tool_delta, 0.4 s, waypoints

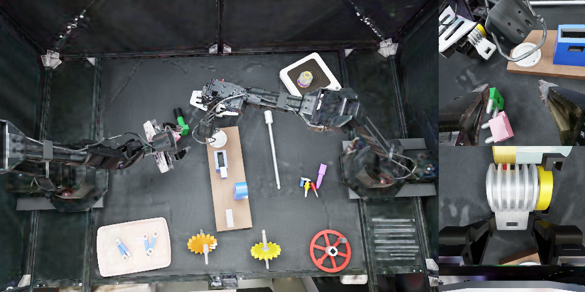R -7 1035 372, 3 100 8, 97 -1 -26, 42. L -111 952 252, 76 51 40, 36 18 -91, 55. Camera 1053, 0 97 23, 100 0 0

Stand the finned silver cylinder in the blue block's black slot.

R505515475501505488458 L520515455484503476500
